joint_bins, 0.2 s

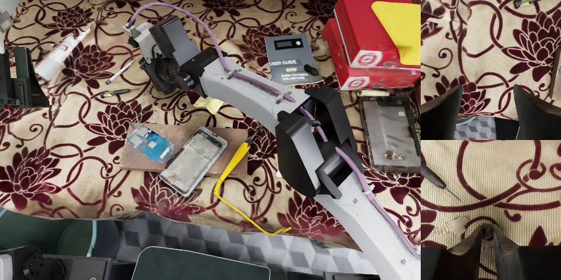R joints 44 158 139 -18 -10 -6, 470 180 22, 43 68 -59, 83 -55 -3, 14. L joints 13 77 64 -44 7 10, 313 380 161, 56 1 -83, 1 -100 0, 61. Camera 54 -1 558, 43 5 -90, 5 -100 -3

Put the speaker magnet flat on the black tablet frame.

128 123 130 127 128 128 28 128 128 128 128 128 128 175
